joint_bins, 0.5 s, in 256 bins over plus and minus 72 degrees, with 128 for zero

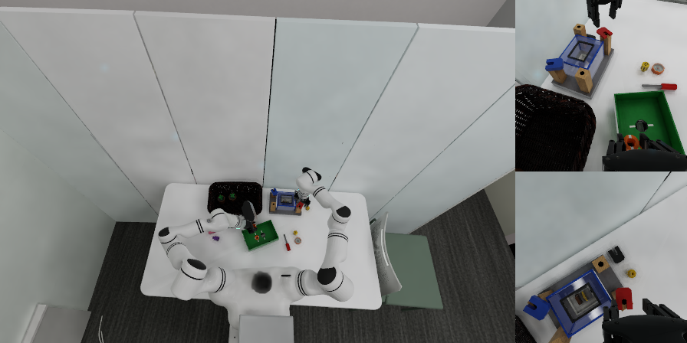R joints 72 89 47 46 74 -78 -115, 453 -211 136, 12 -7 -99, -53 -85 0, 39. L joints -38 -91 -49 -102 -54 60 186, 321 38 115, 22 -44 -87, -93 -36 -5, 23. Camera -141 22 1462, 50 1 -86, 3 -100 1

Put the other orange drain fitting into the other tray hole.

128 128 128 128 128 128 128 161 156 121 140 139 121 78 160 0
